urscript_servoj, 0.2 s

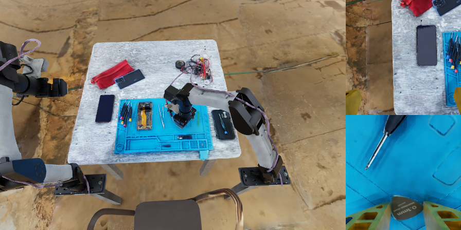R joints 51 130 102 -62 0 2, 274 -66 17, -1 -1 -100, 75 -67 0, 32. L joints 12 76 97 -83 7 11, 274 439 311, 49 -2 -87, -1 -100 2, 94. Camera -170 13 876, 49 -3 -87, -5 -100 0
servoj([0.8829, 2.2765, 1.7823, -1.0858, 0.0010, 0.0412]) # right
rq_move(168) # right
servoj([0.2140, 1.3279, 1.6997, -1.4465, 0.1215, 0.1845]) # left
rq_move(0) # left

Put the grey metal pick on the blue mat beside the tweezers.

servoj([0.8897, 2.2244, 1.8078, -1.1052, 0.0033, -0.0077]) # right
rq_move(177) # right
